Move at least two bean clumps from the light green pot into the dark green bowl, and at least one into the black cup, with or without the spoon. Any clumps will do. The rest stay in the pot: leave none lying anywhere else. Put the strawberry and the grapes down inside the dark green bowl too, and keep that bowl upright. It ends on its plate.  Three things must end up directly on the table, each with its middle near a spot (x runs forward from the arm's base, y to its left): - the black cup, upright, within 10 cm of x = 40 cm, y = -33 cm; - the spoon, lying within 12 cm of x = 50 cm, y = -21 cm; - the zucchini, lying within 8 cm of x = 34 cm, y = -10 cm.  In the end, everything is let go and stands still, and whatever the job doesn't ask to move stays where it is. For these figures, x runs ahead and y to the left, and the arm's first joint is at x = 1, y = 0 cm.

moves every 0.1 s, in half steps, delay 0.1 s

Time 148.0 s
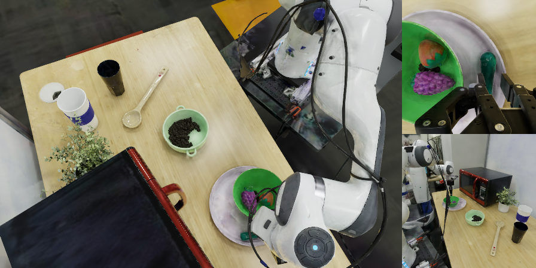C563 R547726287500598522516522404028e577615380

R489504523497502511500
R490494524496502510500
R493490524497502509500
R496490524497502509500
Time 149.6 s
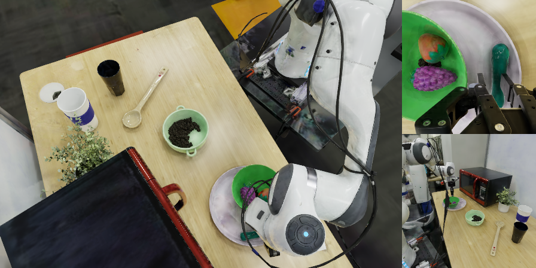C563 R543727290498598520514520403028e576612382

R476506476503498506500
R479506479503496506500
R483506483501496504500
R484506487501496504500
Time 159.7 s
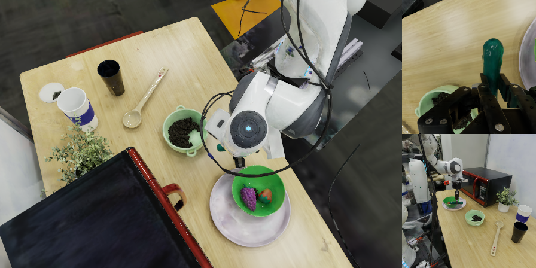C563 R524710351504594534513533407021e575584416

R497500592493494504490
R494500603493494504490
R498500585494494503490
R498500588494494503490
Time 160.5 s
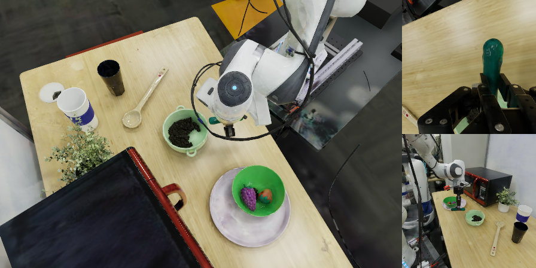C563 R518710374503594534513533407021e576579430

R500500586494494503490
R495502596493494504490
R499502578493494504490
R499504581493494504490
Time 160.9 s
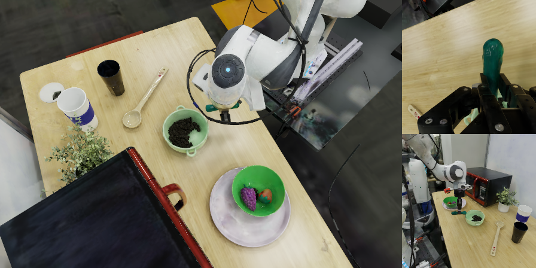C563 R516710386504594534513533407021e577577437

R501502585493494504490
R498504593493494504490
R502504575493494504490
R502512575493494504490
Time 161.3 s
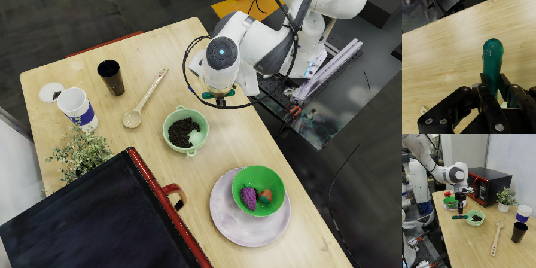C563 R513710396504594534513533407021e578576443

R501518576493494504490
R501524579493494504490
R504546571494494503490
R506566557494494503490
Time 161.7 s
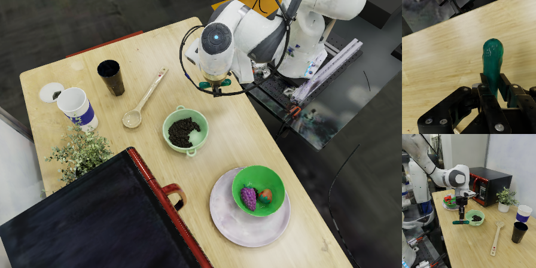C563 R511712407504594534513533406021e579576448

R510570541494492503490
R510576524496492504490
R511574511497492503490
R510568504497494503490
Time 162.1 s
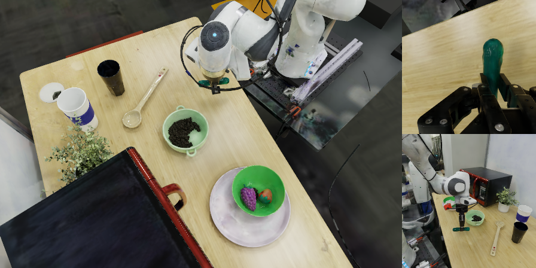C563 R511720413503595532513531406021e577576446

R510560504499494501490
R509550503
R510542501
R510534501
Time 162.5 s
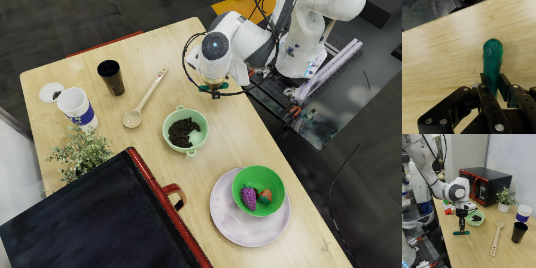C563 R511728414503594533515532406021e573578439

R510530498
R510528498
R510528498
R511528497
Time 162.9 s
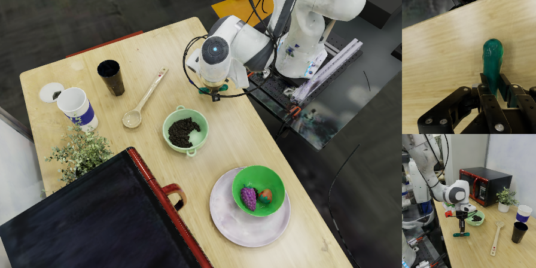C563 R510731414502594533515532407021e571578436

R511522497
R511516497
R511512497
R510508496
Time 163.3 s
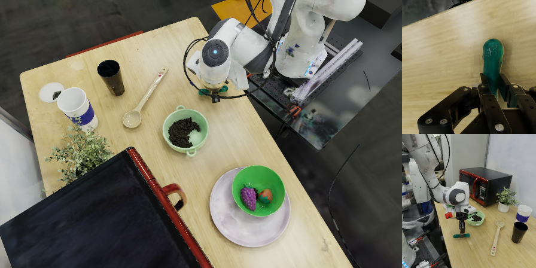C563 R510733414502594533515532407021e570579435

R513506498
R514506500
R511502500
R508500500
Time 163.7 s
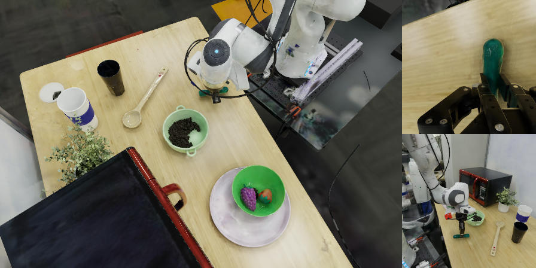C563 R511734414502595532516531406021e569579434

R504498499
R503496497
R500496497
R500496497
R501496499
R501496499
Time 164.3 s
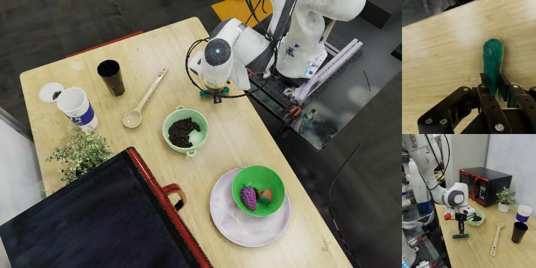C563 R512734414502595531516530406021e570579435

hold
hold
hold
hold
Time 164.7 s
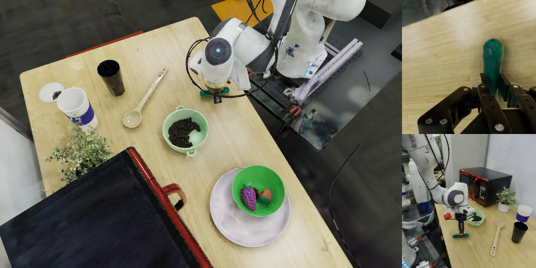C563 R512734413502595531515530406021e570579435

hold
R500500503501500501518
R500500503501500501518
R500500503501500501518
R499500501501498501511
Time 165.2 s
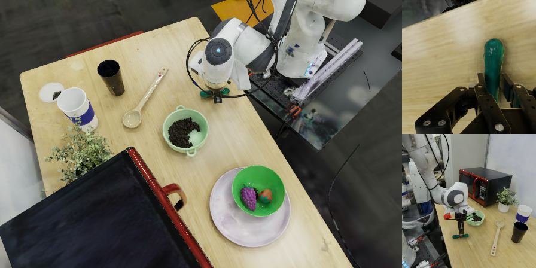C563 R512734414502595531515530406033e570579435

hold
hold
hold
hold
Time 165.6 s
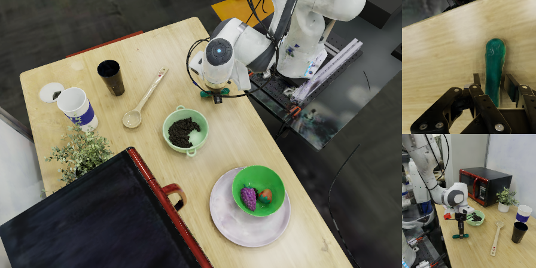C563 R512734414501595531515531406039e570579435

hold
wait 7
R500476500500500500495
R500452500500500500495
R500414500496500499500
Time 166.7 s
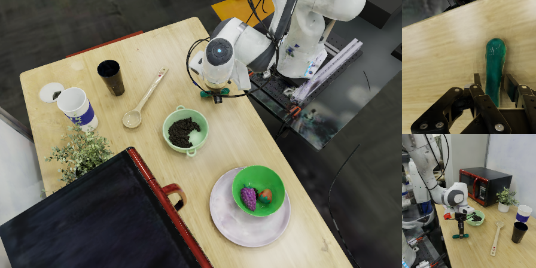C563 R512733414501595532515531406034e572578438

R500384497492500500500
R494372489486498500500
R491372483483494500500
R480404463482492499500
